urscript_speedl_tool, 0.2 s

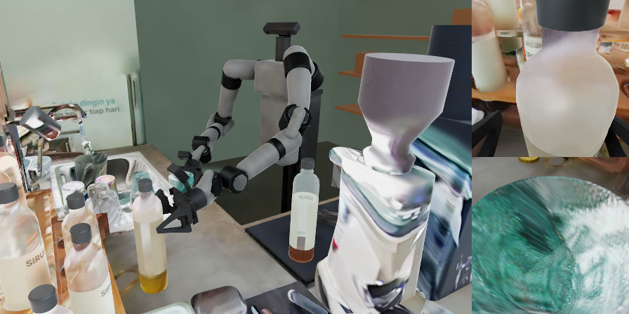R -188 545 1142, -18 43 -88, -98 0 20, 70. L -194 428 736, -78 17 -60, -60 1 80, 89. Camera 618, 0 34 94, 100 0 0

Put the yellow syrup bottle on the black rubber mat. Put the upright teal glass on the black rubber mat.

speedl(in_tool([0.000, 0.000, 0.000, 0.00, 0.00, 0.00]), a=5) # right
rq_move(172) # right
speedl(in_tool([-0.035, 0.002, 0.017, 0.01, -0.03, -0.01]), a=5) # left
rq_move(9) # left
